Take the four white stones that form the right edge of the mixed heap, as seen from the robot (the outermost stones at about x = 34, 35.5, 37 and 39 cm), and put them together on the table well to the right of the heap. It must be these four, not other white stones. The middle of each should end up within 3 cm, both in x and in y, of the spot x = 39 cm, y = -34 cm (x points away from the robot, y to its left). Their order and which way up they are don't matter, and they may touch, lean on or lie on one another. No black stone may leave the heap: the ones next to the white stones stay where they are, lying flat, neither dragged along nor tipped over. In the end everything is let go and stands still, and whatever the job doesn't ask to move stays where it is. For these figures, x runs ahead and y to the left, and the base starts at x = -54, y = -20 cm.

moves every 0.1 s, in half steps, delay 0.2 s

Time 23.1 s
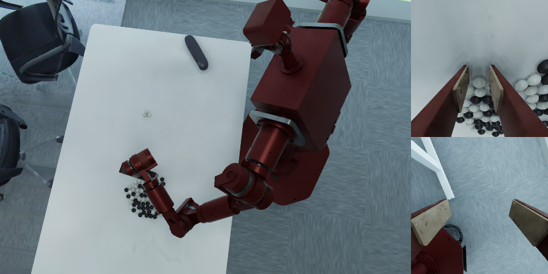C578 R572912466471595513549503587074e655819427 L437842280499600500595500470023e481794230 E500548

L499502498501500502487
L499500498500500500487
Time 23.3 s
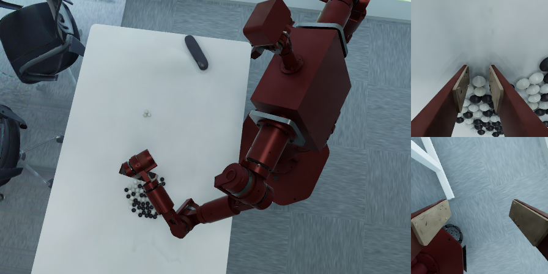C578 R572912466471595513549503587074e655819427 L437842280500600500595500470023e482794229 E500548

L500500500500500500494
L500500500500500500495
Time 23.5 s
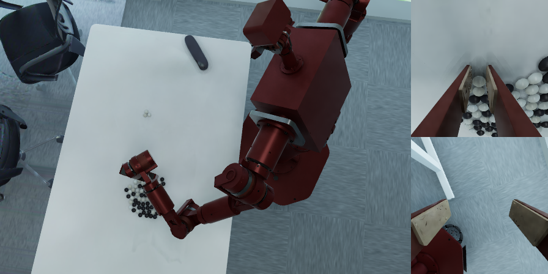C578 R572912466471595513549503587074e655819427 L437842280500600500595500470015e482794229 E500548

L500500500500500500495
L500500500500500500495
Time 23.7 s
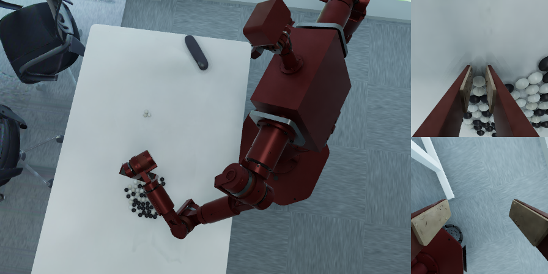C578 R572912466471595513549503587074e655819427 L437842280500600500595501470015e482794229 E500548

L499492503500500500505
L501486506
L506476515
